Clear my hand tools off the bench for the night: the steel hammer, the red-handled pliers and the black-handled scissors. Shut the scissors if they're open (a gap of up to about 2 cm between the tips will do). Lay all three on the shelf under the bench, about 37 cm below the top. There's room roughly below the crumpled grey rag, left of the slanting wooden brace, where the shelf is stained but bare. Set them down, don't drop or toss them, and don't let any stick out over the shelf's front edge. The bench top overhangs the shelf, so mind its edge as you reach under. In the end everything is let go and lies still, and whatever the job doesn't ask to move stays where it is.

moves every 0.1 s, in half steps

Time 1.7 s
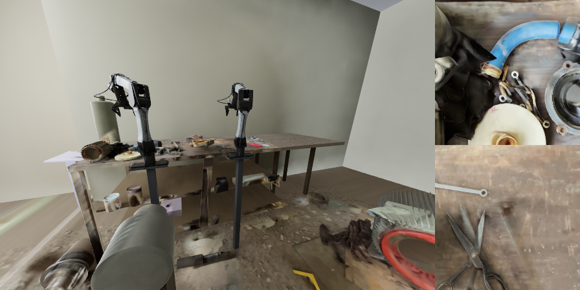C513 R532501548484587547596502528098 L333502491486587548596500528098

R496502489506500499477
R490504477510500500477
R482528468511502499489
R477542464511504499500
R472582465506506499500
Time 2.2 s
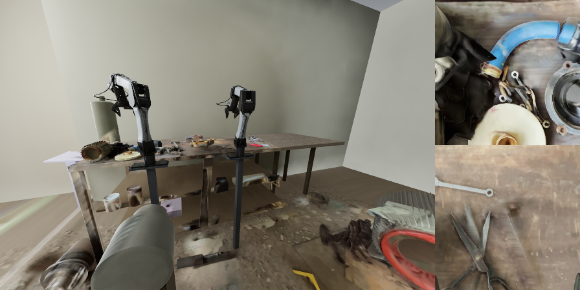C513 R528508545483584551595501530076 L333502491486587548596500528098

R468612470500510500500
R466630466497512500500
R469634462497512500500
R474634459499514502500
R476636456498514499500
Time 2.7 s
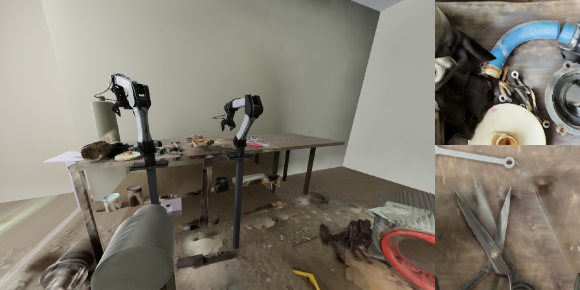C513 R519538537483585550595501530076 L333502491486587548596500528098

R482630458498514499500
R490624461500514497500
R498600470502514497500
R502582478504512498500
R505556491506510499500
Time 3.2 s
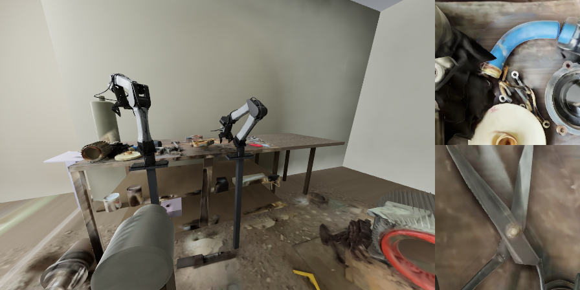C513 R516563530486586549596501526076 L333502491486587548596500528098

R505542497506508499500
R504522501506506499500
R504510501
R504502501
hold
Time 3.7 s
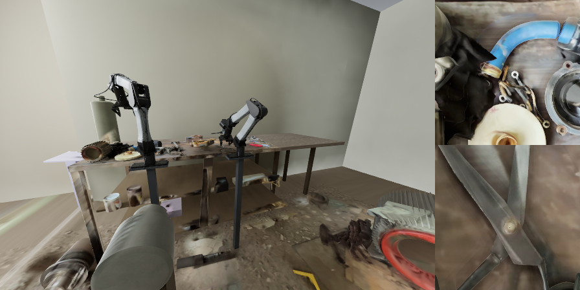C513 R516567530487585551597501524076 L333502491486587548596500528098

hold
R499502507
R499508512
R499520514501500498500
R500528516
R503532510
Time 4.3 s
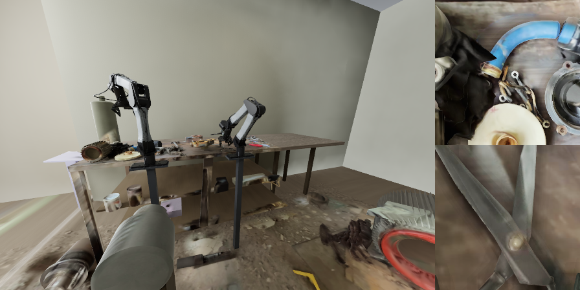C513 R515570532486584552597501524076 L333502491486587548596500528098

R505530507
R506528502
R506524502
R506520499
R504516501
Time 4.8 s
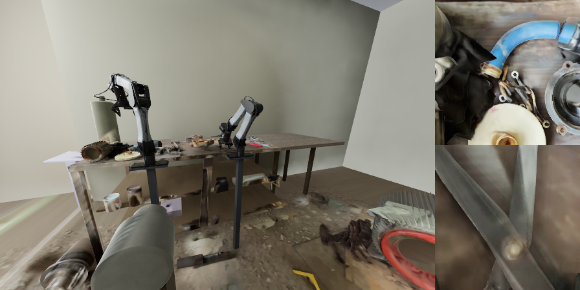C513 R515575533487584552597500524076 L333502491486587548596500528098

R503510500
R503506500
R504506498
R504506498
R504506498
R504506498
R504506498
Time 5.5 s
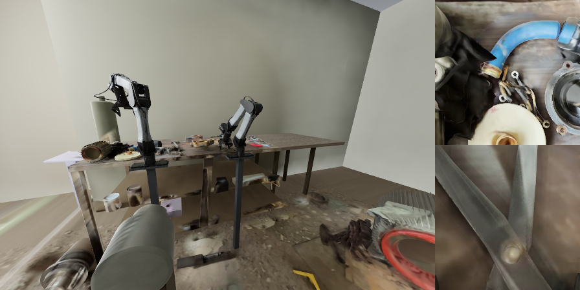C513 R515575533487584553597500524076 L333502491486587548596500528098

R502506497
R502504494
R502502491496498499460
R504500488496498499460
R504498488497498500460
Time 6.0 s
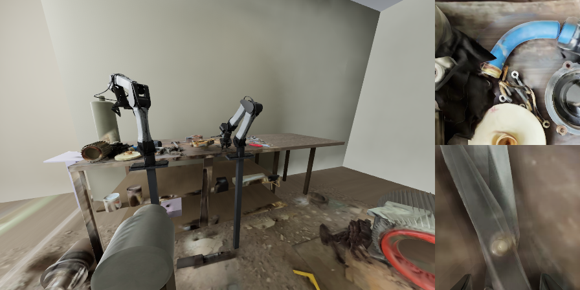C513 R515575533486584552597501524037 L333502491486587548596500528098

R503498492498498499462
R505500494500500497472
R504502495500500497475
R504500495500500497475
R505500494500500497475
R504502495
R504502495
R504500495
R504500495
R504502495
R504502495
R505502494
R505502494
R504500495
R504502495
R504502495
R504502495
R505502494
R505502494
R505502497
R505500497
R505500497
R504500495
R504500495
R504502495
R505500497
R505500497
R505502497
R505500497500500497533
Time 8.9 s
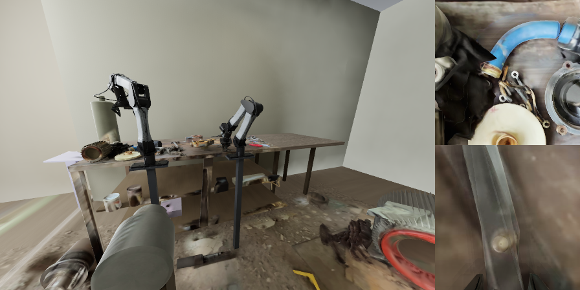C513 R515575533486584552597501525025 L333502491486587548596500528098

R504500495500500497533
R504500495500500497526
R504500498
R504500498
R504500498
R504500498
R500482500504500501500
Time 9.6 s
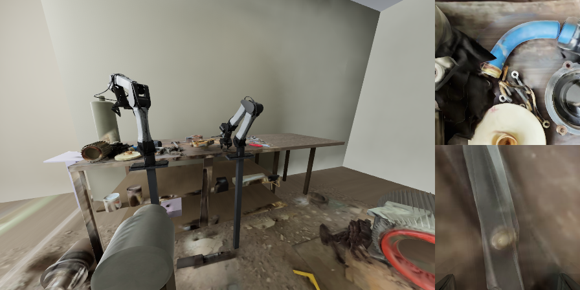C513 R515575532486585551597501525056 L333502491486587548596500528098

R498466503508500503500
R491446498512500507500
R484430498517500511500
R482428481518502509500
R481428470517504511500
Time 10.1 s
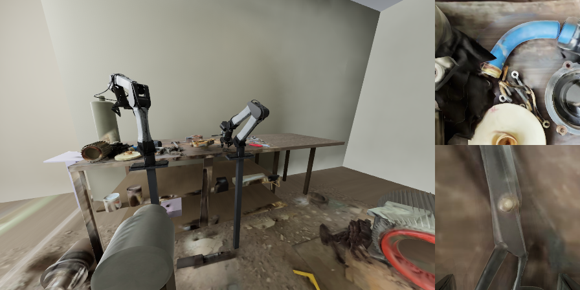C513 R516570525485585551596501528056 L333502491486587548596500528098

R490444461517506511500
R497454459517510511500
R504472465515512507500
R510486475513514506500
R516500487512514504500
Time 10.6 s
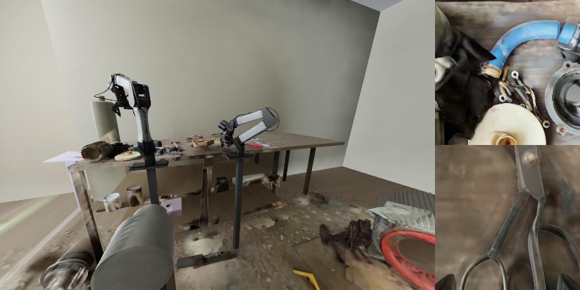C513 R516567515482582555595500530056 L333502491486587548596500528098

R516508492510512503500
R510502500509510502500
R505494504506508502500
R502490507506508502500
R501490506506506502500
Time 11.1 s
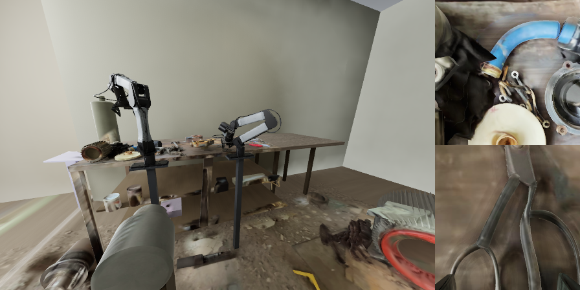C513 R517569514484581557596500527056 L333502491486587548596500528098

R501490506506504502500
R501490506504502501500
R501490506
R501492506
R499490504
R499492504
R499490504
R499490504
R499490504
R501490506
R501490506
R499490504
R499492504
R499490504
R499492504
R499490504
R499492504
R499490504
R499490504
R499490504
R499490504
R498494503507502501525
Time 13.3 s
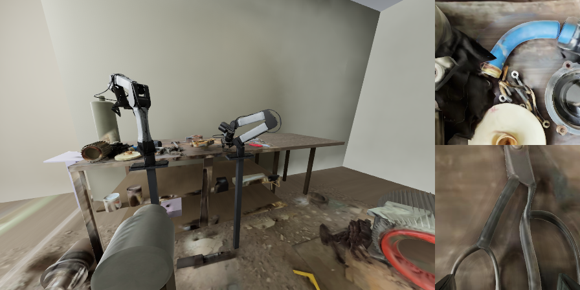C513 R517569514484581557596500526057 L333502491486587548596500528098

R496498505509504502525
R493508502510504503512
R493518502513506503500
R496524502512506501500
R499524504510508503500
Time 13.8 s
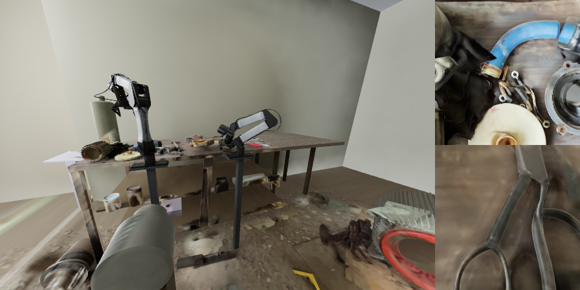C513 R516572513483577561596500527081 L333502491486587548596500528098

R501520506508508503500
R502518504506506502500
R503514502504504501500
R502512501
R500506503
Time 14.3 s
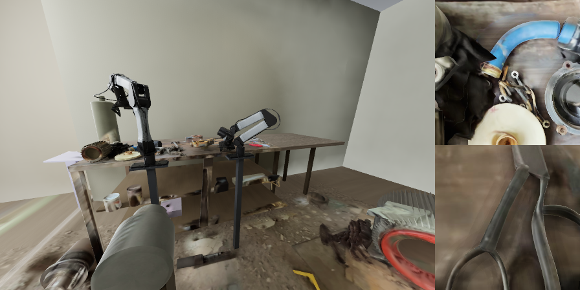C513 R516575514484575564597500525081 L333502491486587548596500528098

R503506500
R501508498
R501506498
R502506497
R502506497
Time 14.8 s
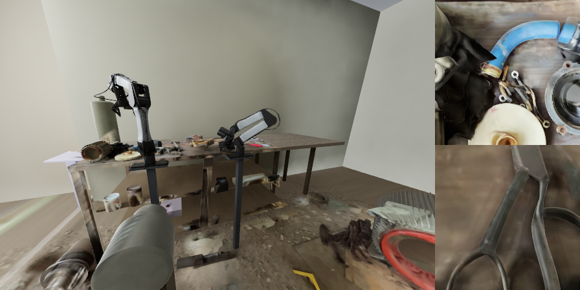C513 R516575514484575564597500524081 L333502491486587548596500528098

R502506497
R502506497
R502506497
R502506497
R502506497
R502506497
R502506497
R501506498
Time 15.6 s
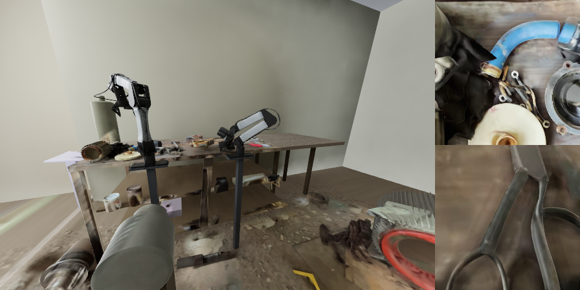C513 R516575514484574565597500524081 L333502491486587548596500528098

R501506498
R502506497498500499460
R501506496498500499460
R501506496496498499460
R501506496496498499460
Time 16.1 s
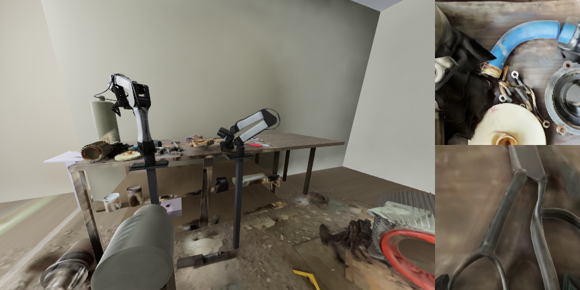C513 R516575514484574566597500523063 L333502491486587548596500528098

R499506494496498499460
R497494495
R495482496497498500490
R491458498
R487438500
R476406504499498507490
